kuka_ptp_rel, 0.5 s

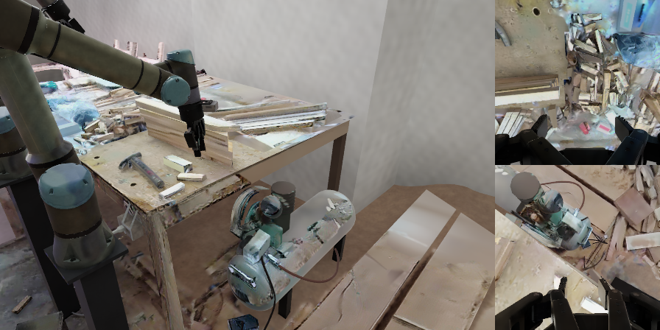R joints 79 -97 127 -126 -95 -135, 426 -278 147, 8 -11 -99, -82 -57 0, 44. L joints 72 -127 112 -104 -81 -15, 374 370 430, 49 1 -87, 1 100 2, 88. Camera -199 -1113 649, 63 61 -48, 70 -72 0

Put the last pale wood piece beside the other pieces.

END
